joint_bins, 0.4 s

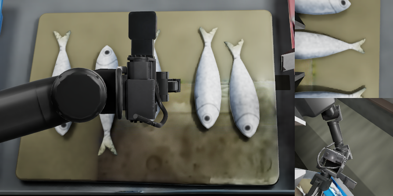R joints -52 -57 69 -80 -83 25 90, 382 -172 1034, -31 93 20, 64 36 -68, 73. L joints -62 40 -86 -111 127 15 77, 419 73 867, 35 -1 -94, -1 -100 1, 73. Camera 153 -2 1624, 30 11 -95, 3 -99 -10

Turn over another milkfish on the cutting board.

128 128 128 128 128 128 128 175 119 132 116 124 131 122 123 175
